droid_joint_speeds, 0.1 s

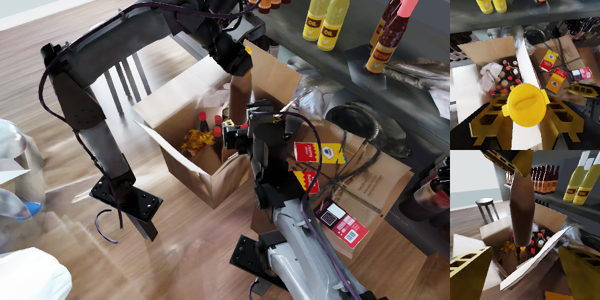R joints 40 39 23 3 8 2, 242 -55 569, 82 52 -22, 53 -84 0, 93. L joints -33 91 106 -66 2 2, 330 10 662, 51 -37 -78, -58 -82 1, 29. Camera -202 -189 1094, 53 24 -82, 42 -91 0

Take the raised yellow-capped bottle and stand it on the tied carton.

[-0.03, 0.28, -0.02, 0.31, -0.04, -0.03, 0.00, 0.00, 0.01, -0.01, 0.00, -0.01, 0.01, 1.00]
